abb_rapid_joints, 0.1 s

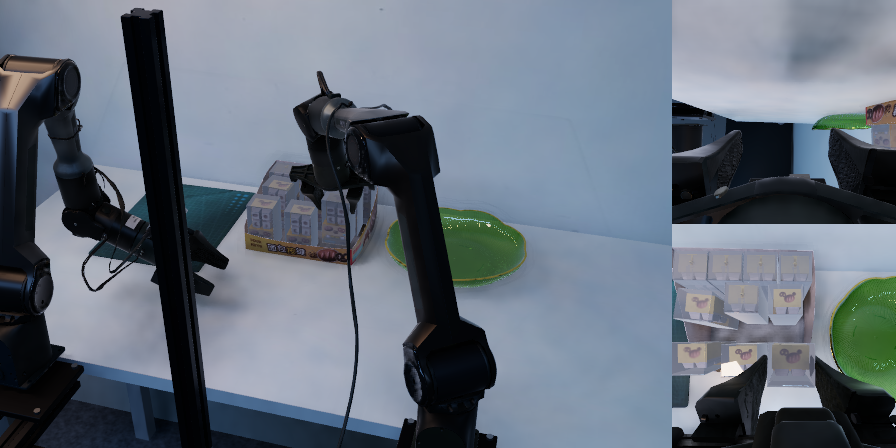R joints 36 123 -102 -20 54 46, 441 -40 109, 39 -2 -92, 0 -100 2, 51. L joints 6 115 -31 94 -66 -12, 240 114 65, 7 -90 -43, 100 9 -3, 71. Camera -732 -358 803, 82 23 -52, 26 -96 0
T_ROB_R: MoveAbsJ [36.1,123.2,-101.6,-20.0,53.8,46.0], vmax, fine, tool0;
T_ROB_R: g_MoveTo 51.0;
T_ROB_L: MoveAbsJ [5.7,114.8,-31.2,93.6,-66.4,-11.9], vmax, fine, tool0;
T_ROB_L: g_MoveTo 70.8;

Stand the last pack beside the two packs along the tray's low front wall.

T_ROB_R: MoveAbsJ [35.9,122.4,-102.7,-20.2,53.5,46.4], vmax, fine, tool0;
T_ROB_R: g_MoveTo 41.1;
T_ROB_L: MoveAbsJ [5.5,114.0,-31.1,93.6,-67.2,-11.3], vmax, fine, tool0;
T_ROB_L: g_MoveTo 71.5;
